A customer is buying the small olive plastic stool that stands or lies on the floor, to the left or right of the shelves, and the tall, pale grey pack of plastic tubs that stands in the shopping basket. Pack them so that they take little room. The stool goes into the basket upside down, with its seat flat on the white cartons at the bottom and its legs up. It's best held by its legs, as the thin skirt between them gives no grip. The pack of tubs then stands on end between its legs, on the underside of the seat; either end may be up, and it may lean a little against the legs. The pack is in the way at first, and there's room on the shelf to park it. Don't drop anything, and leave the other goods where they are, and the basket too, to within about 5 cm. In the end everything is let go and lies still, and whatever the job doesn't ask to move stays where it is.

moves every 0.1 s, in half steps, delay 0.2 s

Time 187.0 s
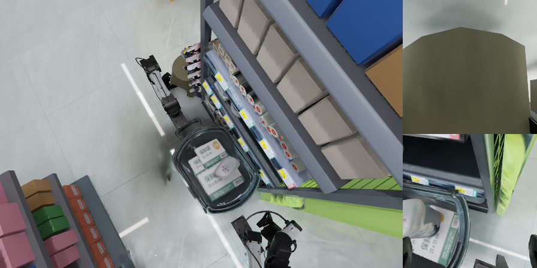C577 R580748217530576558575519436098 L452914451567570526467496594080

R436568603492508494500 L420398515522482536490
R433574606492510488500 L417402509522480542490
R433576600497514482500 L419412501520480548490
R434578596501516480500 L419422498518478551490
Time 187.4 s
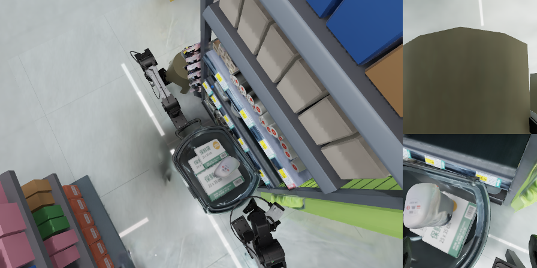C577 R565761234523581555580517442098 L441897453545579541464474589080

R435584589504516477500 L423432493515476554490
R434588586506514477500 L425440490513474557490
R438590578508514475500 L431450487510474560490
R439586574510512475500 L436456489509474562490
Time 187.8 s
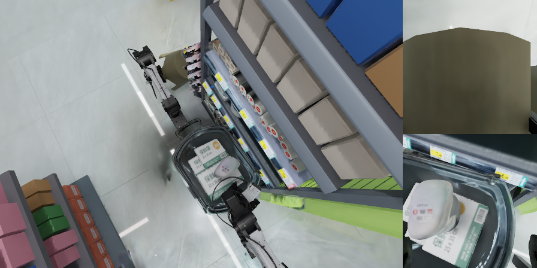C577 R552775249530580551580508440098 L432886453520583553466455583080

R448578566512510476500 L448462491506474565490
R454570558512510479500 L455468491503474565490
R467552546512508482500 L460476492503472565490
R468540541516506484500 L458482491504470568490
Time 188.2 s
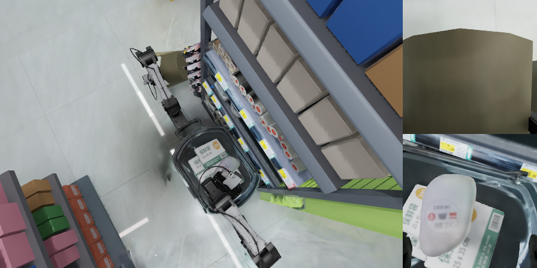C577 R539791261539577551579500438098 L425880450487580559474440576080

R475518536516504490500 L466498485502468567490
R480506530515504491500 L476518467495468563490
R488492524514504493500 L478526461491468558490
R489484522514502496500 L473520467492470553490
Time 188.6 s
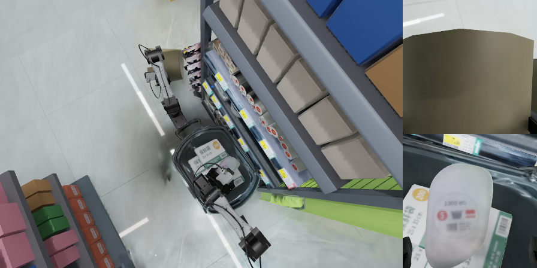C577 R535802265546573551578495437098 L425876452456566561491429570080

R492480519514502499500 L464516483499472546490
R492480519513502497500 L463514495503474537490
R493480518511502499500 L464516496504478527490
R493480518511502499500 L467522486501482521490
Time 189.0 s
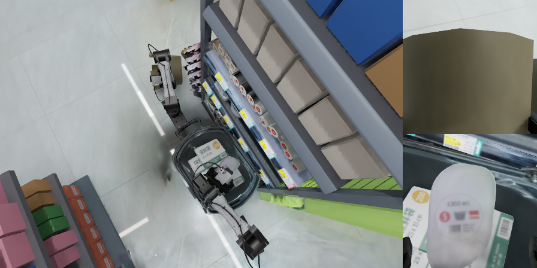C577 R534802266546572552577496437098 L426881449442559557499430571080

R495486512510500498500 L471520476496484517490
R496492507 L473516473492486516490
R499498504 L475512474492486516490
L475512474492488516490
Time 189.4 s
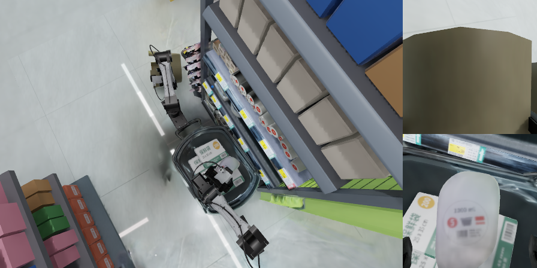C577 R533800268547570555577498436098 L425882451439555557499427569080

L475512474490488515490
L475512474490488515490
L478510477490488515490
L482508475490490512490
